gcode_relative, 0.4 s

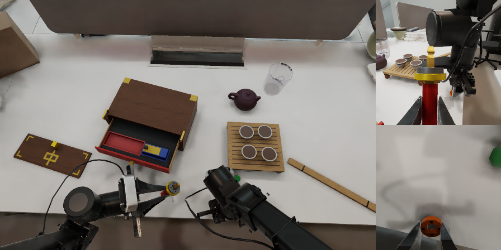R 245 -108 22, 8 2 -100, 30 -96 0, 22. L 261 58 140, 27 -96 -4, -96 -27 0, 16. Camera 154 -3 750, 44 2 -90, 5 -100 0

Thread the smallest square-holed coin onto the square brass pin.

T1 G91 G1 X0.0 Y-0.1 Z1.6 A0.0 B0.0 C-0.1 S0.0
T2 G91 G1 X0.0 Y0.0 Z0.0 A0.0 B0.0 C0.0 S0.0
